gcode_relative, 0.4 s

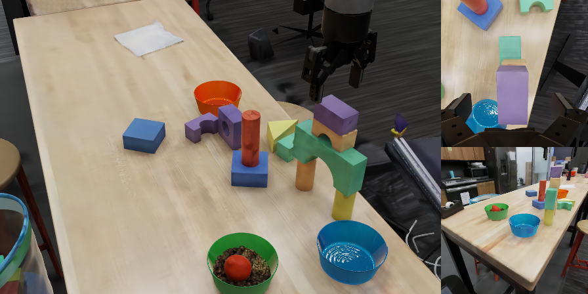R 392 -1 253, 0 0 -100, -92 -39 0, 85. Camera 740 744 729, -15 -79 -60, -98 19 0

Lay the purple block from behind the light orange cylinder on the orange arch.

G91 G1 X-0.7 Y0.1 Z62.7 A0.0 B0.0 C0.0 S84.9
